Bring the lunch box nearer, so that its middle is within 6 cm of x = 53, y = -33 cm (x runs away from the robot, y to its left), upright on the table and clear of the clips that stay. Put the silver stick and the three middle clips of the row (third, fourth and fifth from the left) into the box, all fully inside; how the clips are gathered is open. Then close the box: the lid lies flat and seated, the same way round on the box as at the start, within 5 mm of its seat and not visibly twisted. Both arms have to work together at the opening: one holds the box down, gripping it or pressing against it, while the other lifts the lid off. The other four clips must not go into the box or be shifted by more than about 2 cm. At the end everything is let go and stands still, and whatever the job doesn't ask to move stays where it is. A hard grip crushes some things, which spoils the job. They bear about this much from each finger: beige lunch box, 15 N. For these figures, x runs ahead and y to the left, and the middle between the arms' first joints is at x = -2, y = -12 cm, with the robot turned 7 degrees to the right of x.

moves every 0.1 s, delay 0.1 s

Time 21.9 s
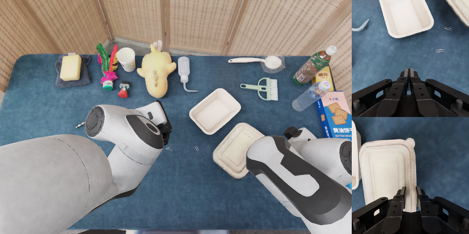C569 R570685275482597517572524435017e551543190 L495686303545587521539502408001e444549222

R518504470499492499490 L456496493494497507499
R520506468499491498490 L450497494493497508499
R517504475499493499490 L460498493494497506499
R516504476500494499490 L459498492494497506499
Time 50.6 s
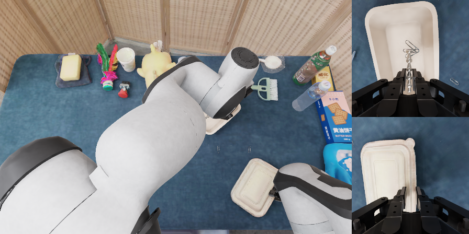C569 R586700248483598513579521443016e557544194 L537692321495600499557502418011e471575240

L500490509497502499490
L499490509497501499490
L499489508498501499490
L498487508
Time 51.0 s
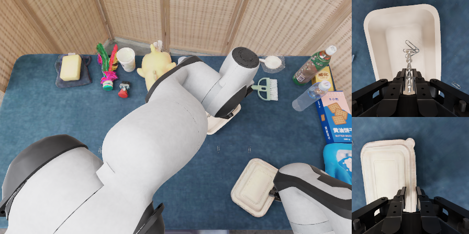C569 R586700248483598513579521443016e557544194 L538694322494600499557502418011e472577242

L498484506
L497482506
L497482505
L497482505
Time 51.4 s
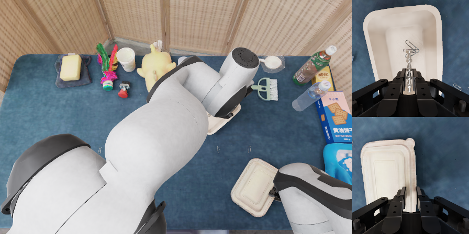C569 R586700248483598513579521443016e557544194 L538695323494600499557502418011e473578242

L497482505
L497482505
L497482505
L497482505
L497482505
L496483504
L496487502
L497491498
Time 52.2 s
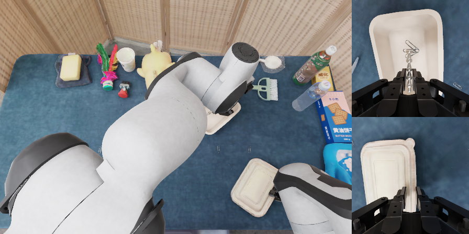C569 R586700248483598513579521443016e557544194 L538692325495600498557501418011e472578243

L498494496
L499495495
L498495495
L498495496
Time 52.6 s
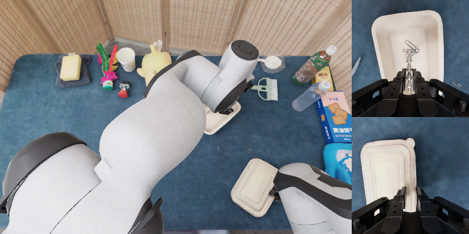C569 R586700248483598513579521443016e557544194 L538691325495600498557501418011e472578243

L497495496
L497495496
L497495496
L497495496
L497495496
L497496497
L498496497
L497498497
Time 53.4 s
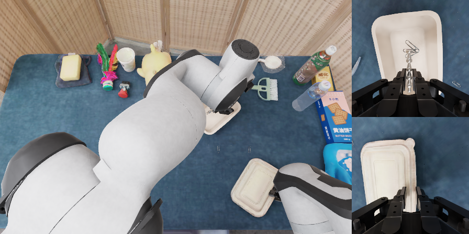C569 R586700248483598513579521443016e557544194 L538691325495600497557501418011e472578243

L497500497
L497501497
L497501497
L497501497
L498501497
L498500498
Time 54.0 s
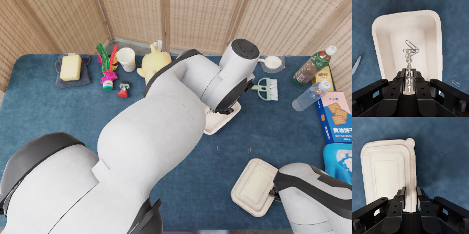C569 R586700248483598513579521443016e557544194 L538690324495600497556500417011e471577242

hold
hold
hold
hold
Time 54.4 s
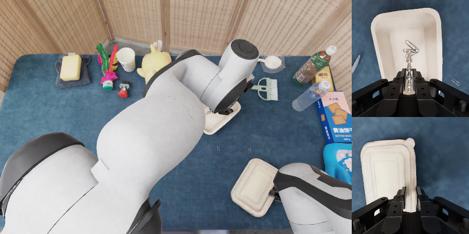C569 R586700248483598513579521443016e557544194 L537690324495600497556500417011e471577242

hold
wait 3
L502510501
L503519501
L504527502
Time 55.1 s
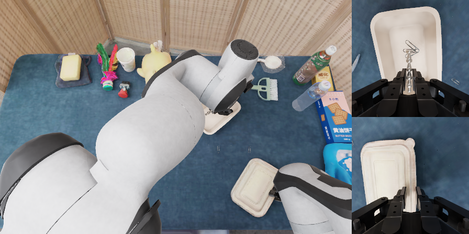C569 R586700248483598513579521443016e557544194 L537691323495600497556500417011e471577242

L504533503
L505534505
L505533506
L505528507
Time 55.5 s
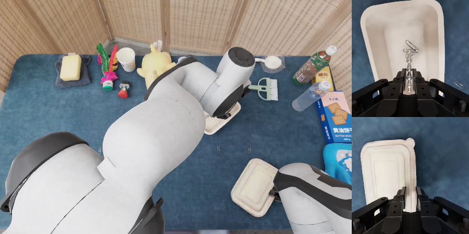C569 R586700248483598513579521443016e557544194 L537698322495600496556500417011e472579243

L505523508
L506516508
L506511508
L507507508501500499515
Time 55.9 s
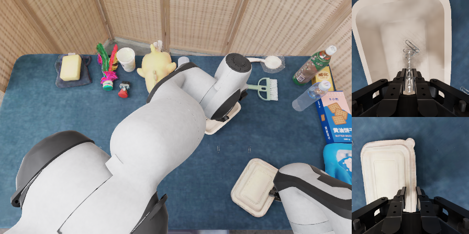C569 R586700248483598513579521443016e557544194 L536702322495600496557500418011e473581244

L507506508501500499515
L507506508501500499515
L507506508501501499506
L507506508
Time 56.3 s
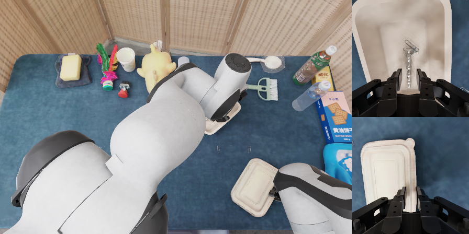C569 R586700248483598513579521443016e557544194 L536702322495600496557499418026e473581244

L506506508
L506507507
L505507507
L505507506
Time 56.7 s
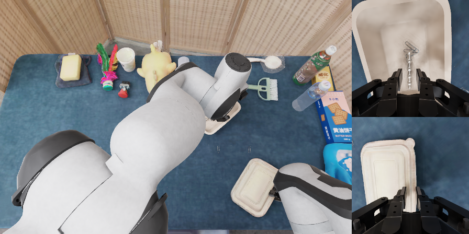C569 R586700248483598513579521443016e557544194 L537702323495600496556499417025e473582245

L504505504
L503503503
L502492503
L502482503
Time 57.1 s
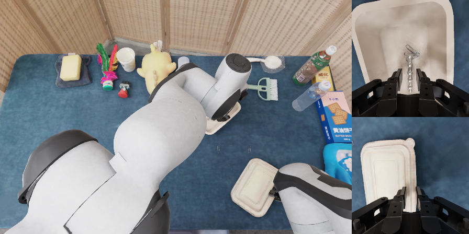C569 R586700248483598513579521443016e557544194 L538704323495600497556500417025e474583245

R498492502 L501468502
R497485503501501501490 L499456500
R497485503 L496460496
R494480509503505503490 L486457492
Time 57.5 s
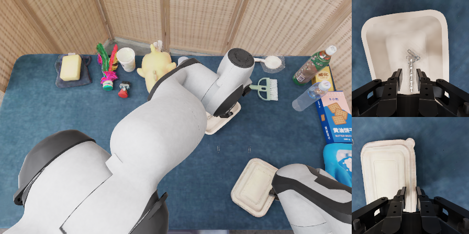C569 R586699249484598512580520443016e557544193 L540698326497600498556500417025e473581245

R490476515504507504490 L477457488
R489475517504507504490 L472461486498500503500
R485475524505508505490 L461464481498500503500
R482477529505509506490 L452466478498500503500
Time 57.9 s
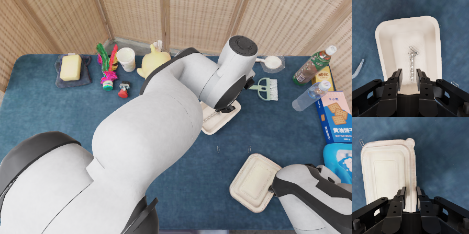C569 R584694252482597515577523441016e555543188 L538687326499600498556499417025e470575242

R479478533506511507490 L446468474498500504500
R483483528505509506490 L454476477499500504500
R481485533504508506490 L453479476499500503500
R480487536504508506490 L450481475
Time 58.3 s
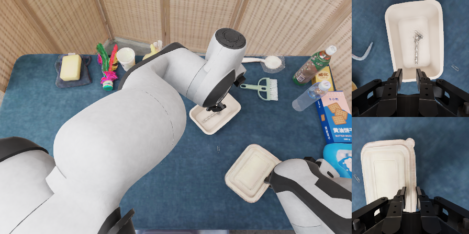C569 R578689259480596521571529436016e554543184 L527679323498600497557498418025e463566238

R477487542504509506490 L445482475
R482490535503507505490 L455485480
R483495535502506504490 L453485480502501502506
R483499536502505504490 L451486479502501501506
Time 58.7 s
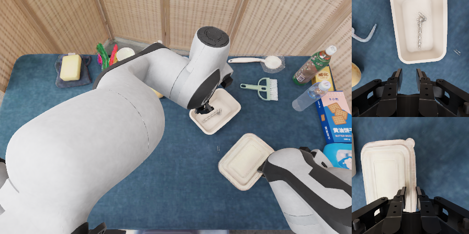C569 R572686268478594525567533434016e553543186 L516675319498600495557497418026e457560233

R482501540501505503490 L446486478503501501505
R487502533501504502490 L455489481
R487503535500504502490 L453489480502501501506
R486504537501504501490 L451489479502501501506
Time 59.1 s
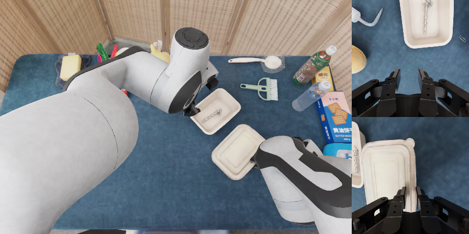C569 R567686275476593527565536433016e552543189 L507673317499600496557498418031e451555229

R484503542501505501490 L446489478502501501506
R488503535501504501490 L455491480
R488504536500504500490 L454492479502501501506
R488505538500505500490 L452492478503501501506
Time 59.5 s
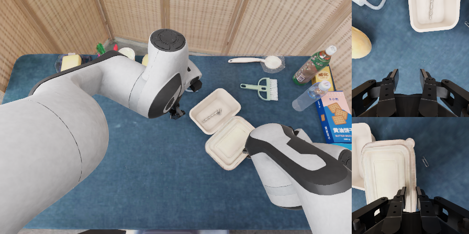C569 R562686283475593527564537433016e551544195 L495671314499600497557498418038e445551225

R485505542501505500490 L448493477
R488505536501505500490 L457494480
R486506539501504500490 L455495479502501500506
R485507541501504500490 L455496479502501500506
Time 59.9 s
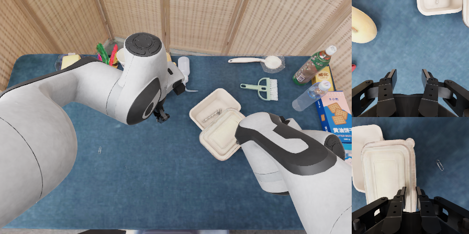C569 R557686291474593528563538432016e550545201 L484670311499600498557499418044e439548220

R485506543501505500490 L454497479
R485507542501505500490 L461497481
R487507538501504500490 L470497483
R489507534501504499490 L479498484
